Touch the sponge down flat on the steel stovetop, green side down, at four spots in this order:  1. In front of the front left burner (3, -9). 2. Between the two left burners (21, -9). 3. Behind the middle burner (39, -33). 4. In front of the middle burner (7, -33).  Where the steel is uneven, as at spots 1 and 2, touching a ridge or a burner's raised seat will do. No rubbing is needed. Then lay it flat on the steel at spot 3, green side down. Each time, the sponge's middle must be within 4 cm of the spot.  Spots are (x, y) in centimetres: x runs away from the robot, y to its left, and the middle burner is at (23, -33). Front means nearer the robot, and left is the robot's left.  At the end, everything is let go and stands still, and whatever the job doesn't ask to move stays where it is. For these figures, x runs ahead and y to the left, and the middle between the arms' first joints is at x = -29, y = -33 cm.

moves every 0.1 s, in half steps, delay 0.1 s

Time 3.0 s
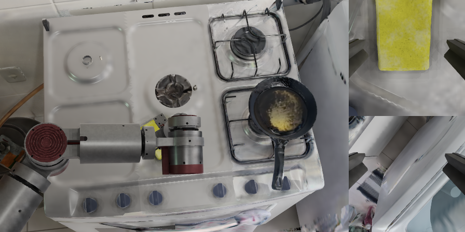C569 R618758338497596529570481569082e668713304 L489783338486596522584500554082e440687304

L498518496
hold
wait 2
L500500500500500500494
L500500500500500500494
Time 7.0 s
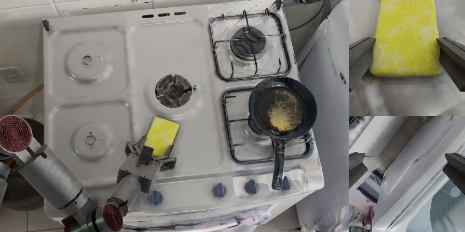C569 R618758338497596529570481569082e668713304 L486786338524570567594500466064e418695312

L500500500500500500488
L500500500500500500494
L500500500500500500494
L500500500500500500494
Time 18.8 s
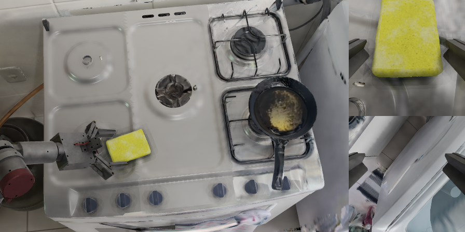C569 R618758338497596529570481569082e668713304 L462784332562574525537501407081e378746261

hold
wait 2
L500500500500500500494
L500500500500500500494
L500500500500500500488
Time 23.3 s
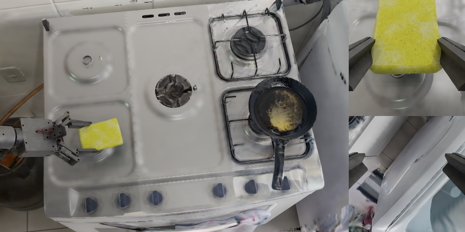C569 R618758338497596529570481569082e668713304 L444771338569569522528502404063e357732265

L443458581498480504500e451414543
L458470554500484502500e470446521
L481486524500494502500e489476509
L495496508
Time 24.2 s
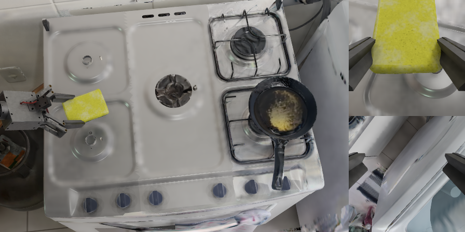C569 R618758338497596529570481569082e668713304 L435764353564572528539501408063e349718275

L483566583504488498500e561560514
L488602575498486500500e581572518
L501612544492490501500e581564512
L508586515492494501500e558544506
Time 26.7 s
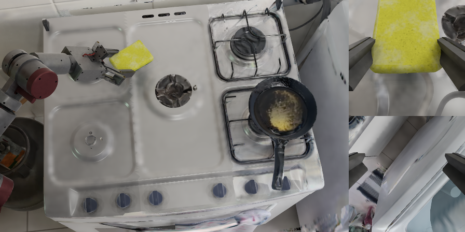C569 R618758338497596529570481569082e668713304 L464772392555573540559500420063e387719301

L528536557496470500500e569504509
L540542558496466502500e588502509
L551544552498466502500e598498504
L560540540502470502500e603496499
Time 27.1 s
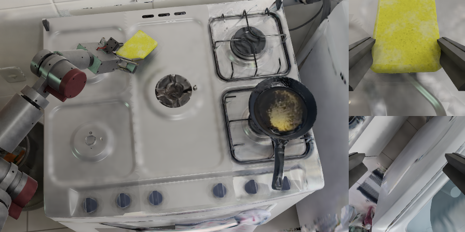C569 R618758338497596529570481569082e668713304 L468780404544575550578497437063e401720302

L566536525502474502500e601492492
L567528511504480502500e594488490
L564520503504486504500e580488486
L553514497504494504500e564488487
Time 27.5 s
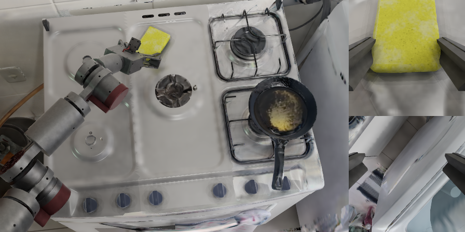C569 R618758338497596529570481569082e668713304 L479787410532574559588499453063e419718301

L539504496e537494490
L500500500
L500500500500500500500
L493488509
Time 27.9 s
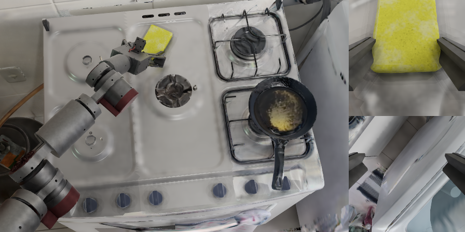C569 R618758338497596529570481569082e668713304 L480787412529574561590501456063e424717301

L493492505
L496496502
hold
hold
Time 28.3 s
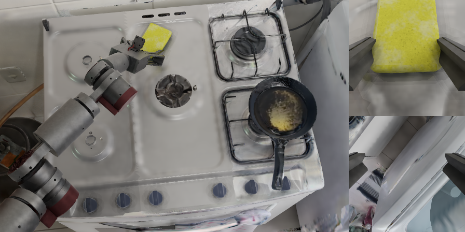C569 R618758338497596529570481569082e668713304 L479786412529574561589502455063e423717301

hold
L504500498
L508500497
L511500495
L511500493498500500500
L511498495
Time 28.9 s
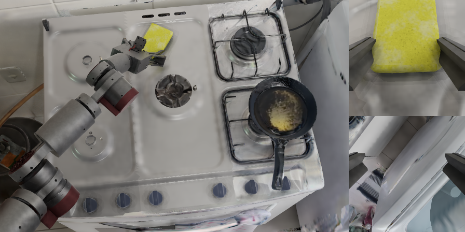C569 R618758338497596529570481569082e668713304 L480786412529574561590502455063e424717301

L508498497
L508498497
L506500497e493494505
L506500497498500498500e491494505
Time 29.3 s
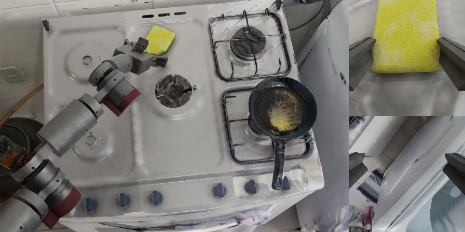C569 R618758338497596529570481569082e668713304 L482786411529574560590501456063e425716301

L500500498
L504498498
hold
L504500498
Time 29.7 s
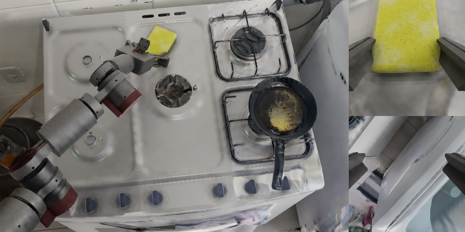C569 R618758338497596529570481569082e668713304 L483786410530574560589500455063e424716301

L504502498
L504504498
L504504498
L504502496e493494505
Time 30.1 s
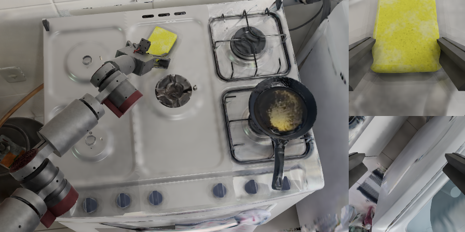C569 R618758338497596529570481569082e668713304 L484787410530574560590500456063e424716301

L504502496e491494505
hold
L498502502
L500504502
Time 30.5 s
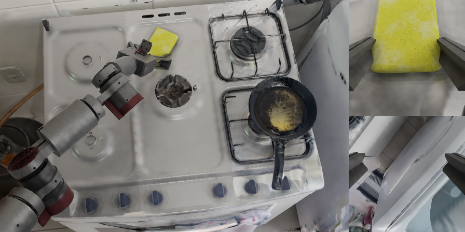C569 R618758338497596529570481569082e668713304 L484787409530574560590500455063e424715302

L502504500
hold
hold
hold
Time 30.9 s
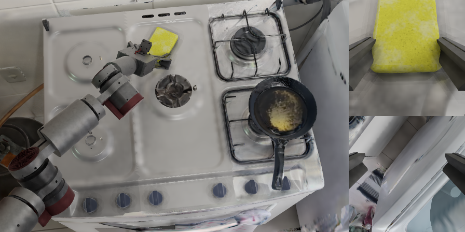C569 R618758338497596529570481569082e668713304 L484787410530574560590500456063e424715302

hold
L500502500
L500504500
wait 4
L502498500e498502500
L508486499e496500502
L519472496504500500500e492500503
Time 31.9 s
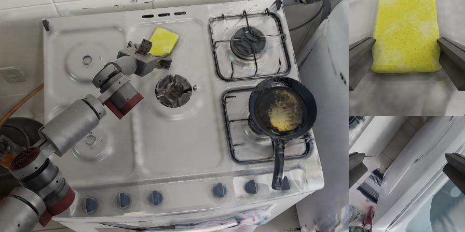C569 R618758338497596529570481569082e668713304 L485787410530574560590500456063e424714302

L529460493506502499500e490500503
L535454490508502501500e489496505
L542450480506500501500e491492507
L547450469508504501500e489492507
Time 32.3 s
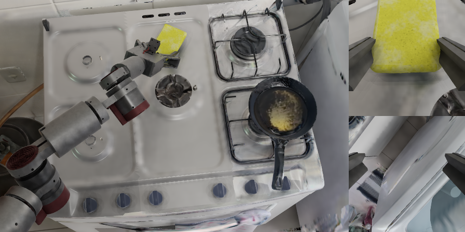C569 R618758338497596529570481569082e668713304 L492779407530572562590501456063e423714302

L551452457508504501500e485494507
L548464443508502503500e487492509
L546474428506502503500e487492509
L541486418506504503500e485492508
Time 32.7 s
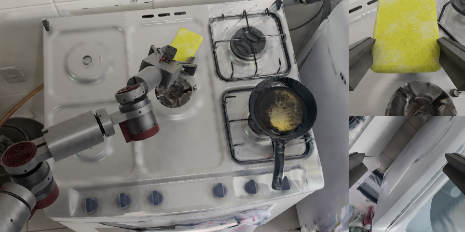C569 R618758338497596529570481569082e668713304 L503770396531569565589503455063e421712304

L532498407504504502500e483492508
L523512398504504502500e483494506
L511522395e485494507
L497532391500504504500e485494507
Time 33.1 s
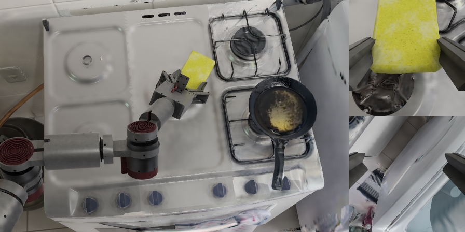C569 R618758338497596529570481569082e668713304 L509771376532568566589503454063e418711305

L485538392498504504500e485494507
L477540393496502502500e485496505
L468540400496500502500e485498505
L463538408494500501500e487498505
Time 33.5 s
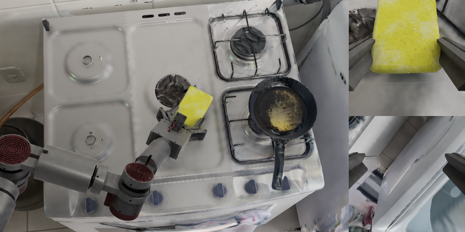C569 R618758338497596529570481569082e668713304 L507779353532570564588503453063e415710306

L460536417494500501500e487498505
L461530432494500501500e488498503
L467522446494500501500e490498503
L474516461e494498501
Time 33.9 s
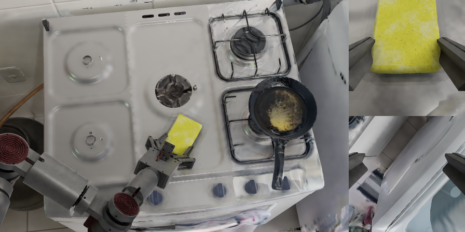C569 R618758338497596529570481569082e668713304 L499786336532573561588501453063e413710307

L484508478e496500502
L495502491e498500500
hold
hold
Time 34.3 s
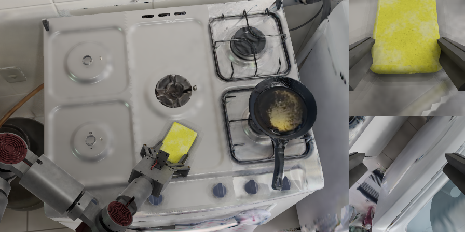C569 R618758338497596529570481569082e668713304 L496787332531573560588501453063e412710307

hold
hold
L500502500
L500504500
L500504502
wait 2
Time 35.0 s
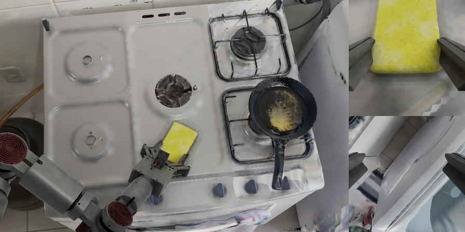C569 R618758338497596529570481569082e668713304 L497787333532573561588500453063e412710307

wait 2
L502500502e500500500
L508494515e500500500
L519488534504500500500e502502498
L529480551506500499500e506502499
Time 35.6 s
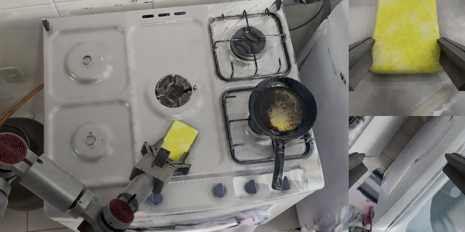C569 R618758338497596529570481569082e668713304 L497787335531573561588502453063e412710307

L538472564506502499500e508500499
L538466578506502499500e510500497
L539460589506500499500e512502497
L534456598506498499500e515504495
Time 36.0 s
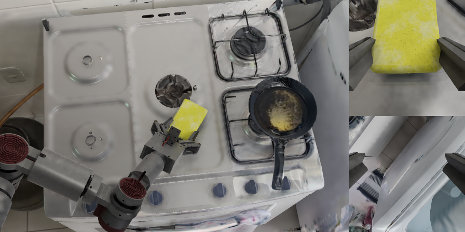C569 R618758338497596529570481569082e668713304 L504780350532570564588504452063e414710307

L527456603504498498500e515504495
L519458609504498498500e515504495
L508464611e515504495
L495472608e513506493
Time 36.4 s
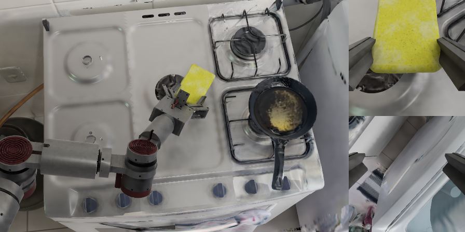C569 R618758338497596529570481569082e668713304 L509772373531567567588507452063e417711306

L483480605498496496500e513506493
L472494598496496496500e515508493
L463506587494496497500e515508492
L456520576494496497500e515508492
